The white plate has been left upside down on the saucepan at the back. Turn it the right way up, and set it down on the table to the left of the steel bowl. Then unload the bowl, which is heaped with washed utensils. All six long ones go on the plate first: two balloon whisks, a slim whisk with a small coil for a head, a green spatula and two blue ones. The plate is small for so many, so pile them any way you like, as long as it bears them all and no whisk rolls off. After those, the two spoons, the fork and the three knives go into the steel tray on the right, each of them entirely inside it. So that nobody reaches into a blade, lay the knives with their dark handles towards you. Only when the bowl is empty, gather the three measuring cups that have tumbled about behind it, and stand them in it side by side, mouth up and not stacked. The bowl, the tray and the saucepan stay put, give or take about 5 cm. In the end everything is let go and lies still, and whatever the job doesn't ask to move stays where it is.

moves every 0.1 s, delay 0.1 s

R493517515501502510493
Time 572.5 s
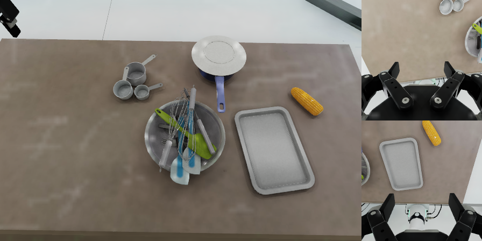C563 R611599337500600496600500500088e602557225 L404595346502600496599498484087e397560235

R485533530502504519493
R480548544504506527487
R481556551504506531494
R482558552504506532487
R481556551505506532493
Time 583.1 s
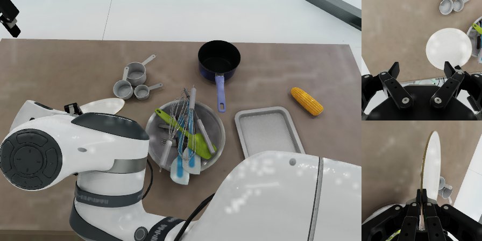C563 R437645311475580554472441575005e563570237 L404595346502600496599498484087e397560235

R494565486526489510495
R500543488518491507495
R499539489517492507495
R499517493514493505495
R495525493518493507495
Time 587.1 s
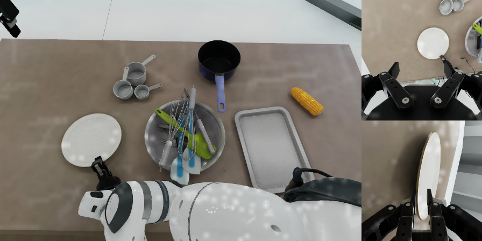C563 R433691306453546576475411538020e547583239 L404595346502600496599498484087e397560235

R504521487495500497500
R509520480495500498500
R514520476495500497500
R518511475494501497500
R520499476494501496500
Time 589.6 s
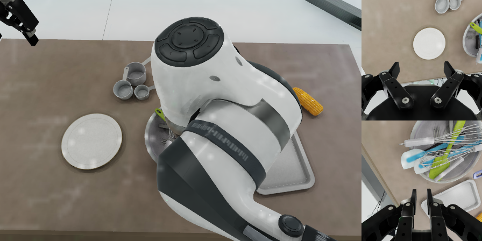C563 R513631298505600504541494591020e595556212 L415604344501600495598498481078e399559232

R562496514495523506500 L556543463
R564499514496523506500 L554543463503500500491
R564500515497523507500 L553543465
R564500516497523507500 L554544466502500499492
R564500517498523506500 L554544466
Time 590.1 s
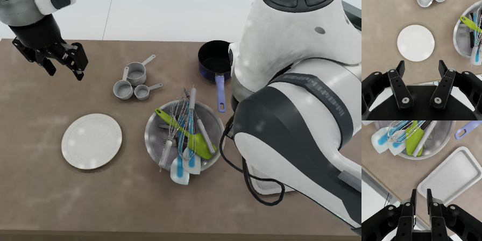C563 R541628306505600502566495575020e603556205 L437620333499600497598500478069e401558223

R564499518498523506500 L554543467502499498492
R564499520499523505500 L554542468502499498495
R565499522499523505500 L554541469502500498491
R566499524500523504500 L554541469502500498495
R567499525500523503500 L554541470502499498491
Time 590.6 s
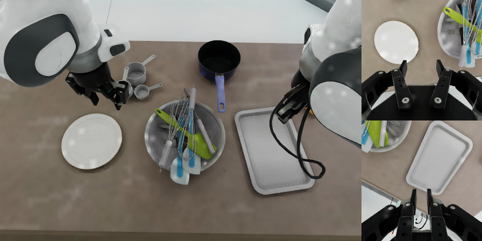C563 R569626313502600500586499551020e606557200 L458637323499600497597501475056e402558219

R568498526500523502500 L554541471502499498500
R568497527500522502500 L555542472502499498492
R568495529500522502500 L556543474
R545496524500515502500 L555544476500500498492
R522498519500509501500 L553544479500500498495
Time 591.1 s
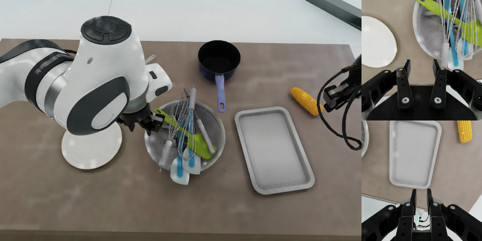C563 R597624318500600500597500524020e607557199 L478652311499600500597501474047e405558220

R503501516499503500500 L543543484
R495503514 L533542489
R495503514 L518529495
R496503514 L507517500
R496503513 L501506503
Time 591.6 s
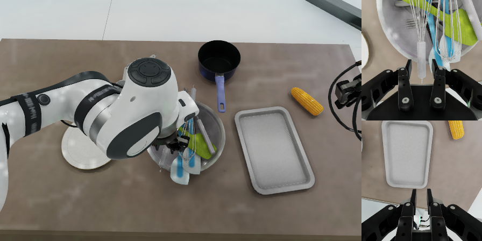C563 R599624320501600500598499521020e607557200 L490666305502600497596498474043e409559227

R497502509 L499501504503499502500
R497501505 L499500504503499502500
R498499501 L499500504503499502500
R498498498 L500500502
R498498497
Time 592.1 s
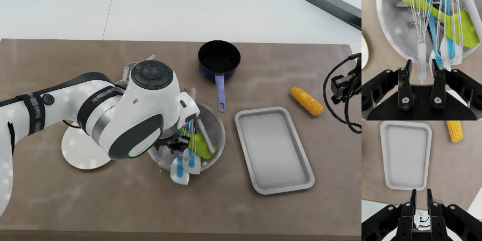C563 R599625323502600499598498521020e606556204 L490666306500600499597500475043e409559227

R498499497
R498499496
R498499496
R498499496
R499500496
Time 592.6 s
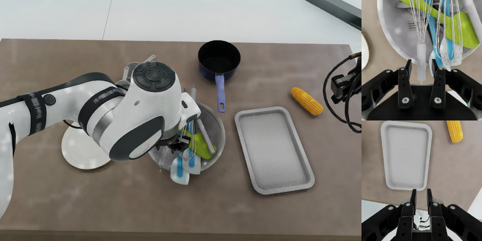C563 R598624323501600499598499521020e606556204 L490666306500600500597500475043e409559227

R500500497
R500501497
R501502497
R501502498
R501502498
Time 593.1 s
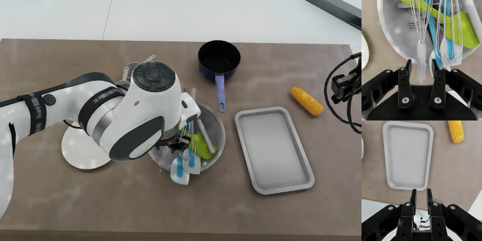C563 R598624322500600499598500521020e606556203 L490666306500600500597500475043e409559227

R501502499
hold
hold
hold
hold
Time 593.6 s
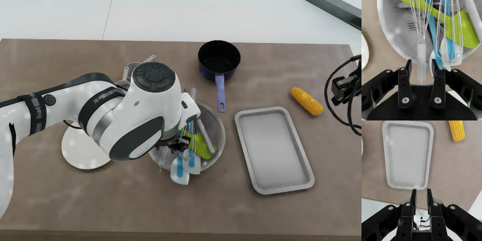C563 R598624322500600499598500521020e606556203 L490666306500600500597500475043e410560228

R500500502
R500500502
L502505502
L504510504
L504514504
L504515503
L503515501
L502514500
L502513500
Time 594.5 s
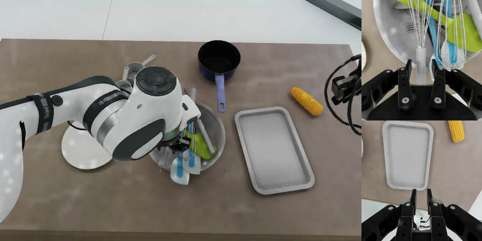C563 R598624322500600499598500521020e606556203 L491671307500600500597500475043e410560230

L501512499
L501508499
L500505498
L501502499
hold
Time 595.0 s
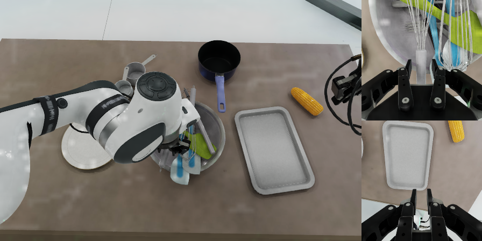C563 R598624322500600499598500521020e606556203 L491674307500600500597500475043e411560231

L501500500500500500460
L501500500500500500460
L501500500500500500460
L501500500500500500476
L500500500500500500480
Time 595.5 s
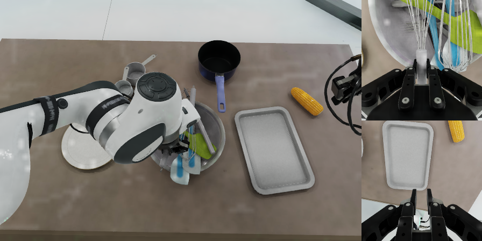C563 R598624322500600499598500521020e606556203 L491674307500600500597500475020e411560231

L500500500500500500480
L500500500500500500480
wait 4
L500490500
L500480500501500499490
L499461500505500499490
L497443499509500498490
L481435493507499499490
L464434486505497500490
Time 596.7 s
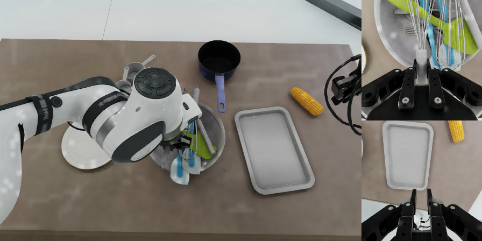C563 R598624322500600499598500521020e606556203 L491662309501600508597501475020e408559223

L444452479501494500490
L430471474499492498490
L422488470498492497490
L419497468498492497490
L419500467498492497490
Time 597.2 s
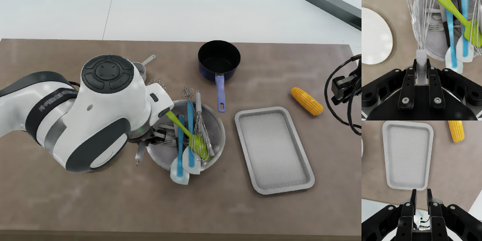C563 R598624322500600499598500521020e606556203 L469654306498600510599503485020e400559207

L421501466498493497490
L424505467499493496490
L427509467499492495490
L438525469499494495490
L448538472499496495490
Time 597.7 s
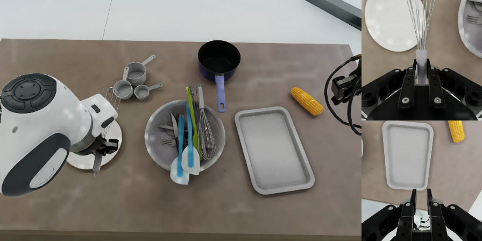C563 R598624322500600499598500521020e606556203 L440659299496600508600504498020e394562190

L463553479500498495490
L473563484500499495490
L485545489500500495490
L494525493500501495490
L501507498499502495490
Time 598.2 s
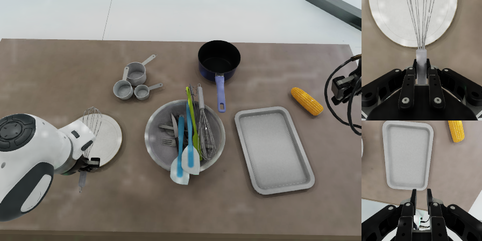C563 R598624322500600499598500521020e606556203 L428678293496600509600504502020e393564186

L504498501499502495490
L504496501499502495490
L504496501499502495490
L503496501499501496490
L501497501500501497490
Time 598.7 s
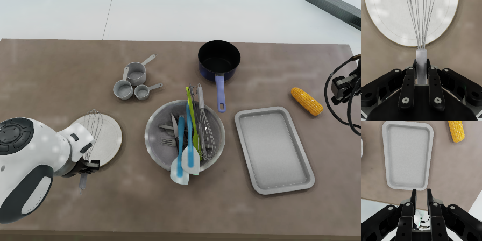C563 R598624322500600499598500521020e606556203 L429678293499600508600501501020e393564186

L501497501
hold
hold
hold
hold
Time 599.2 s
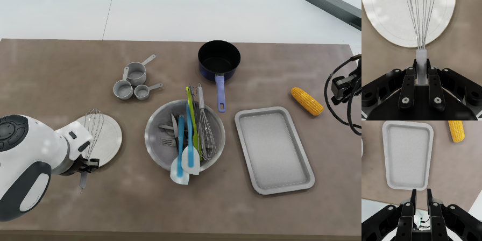C563 R598624322500600499598500521020e606556203 L429677294500600509600500500020e393564186

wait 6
L499500498
L499501498
L499501498
L499502498
L499502498
L500501498
hold
hold
hold
L500518499
L500535499
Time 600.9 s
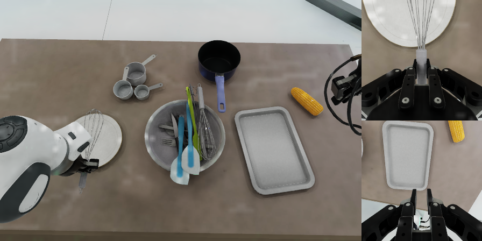C563 R598624322500600499598500521020e606556203 L429678293500600508600500500020e393563186

L501543500
L502545501
L504539503
L505531505
L505526506
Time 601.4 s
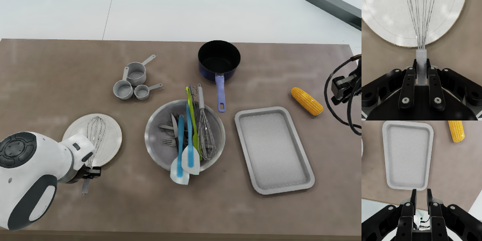C563 R598624322500600499598500521020e606556203 L428690292500600510600500499020e394562191

L505523507
L504517506
L503513505
L503511504498499500514
L503510504498499500514
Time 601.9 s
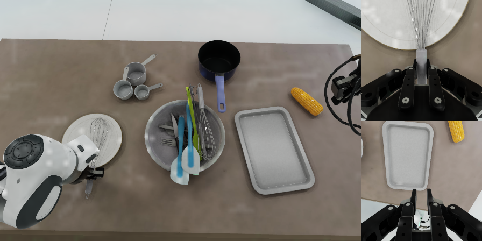C563 R598624322500600499598500521020e606556203 L428693292500600510600500499019e396560197

L503510504498499500514
L503509504499499500506
L503507503
L503503503
L502501502
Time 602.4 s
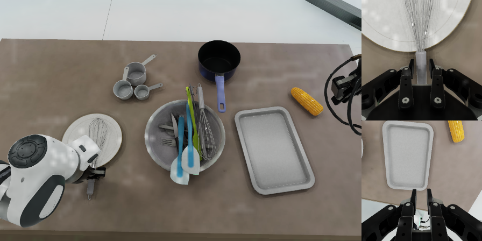C563 R598624322500600499598500521020e606556203 L429696293500600509600500499033e397559200

L501499501
hold
L499498499
L499498499
L501474500499503501500
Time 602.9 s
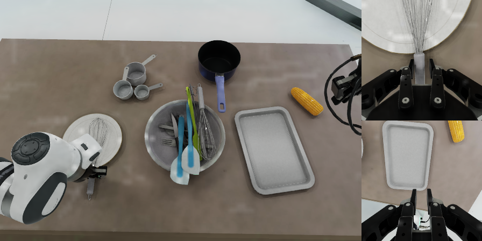C563 R598624322500600499598500521020e606556203 L429696294500600508600500500033e397559200

L502451501499506501500
L506429504497516501500
L509416505496525501500
L515420509495533500500
L520430513495537501500
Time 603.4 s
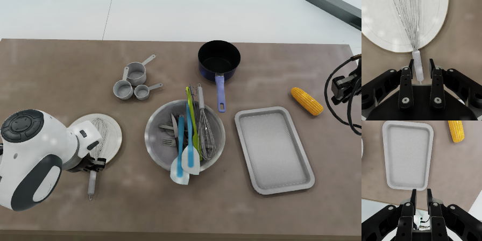C563 R598624322500600499598500521020e606556203 L434675297501600504598500483033e394561195

L526452519496542502500
L529470525497547503500
L535488531497550504500
L539499537497551504500
L541504541497551504500
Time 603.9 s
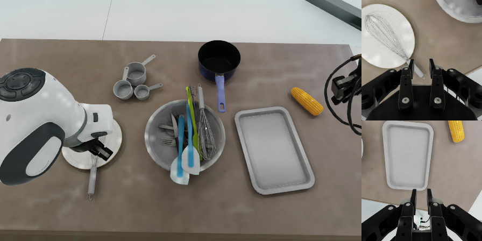C563 R598624322500600499598500521020e606556203 L448661304504600502574499433033e393560201

L543505545498551504500
L543505547499551504500
L544504548500551504500
L543503548501551504500
L543502547501551504500
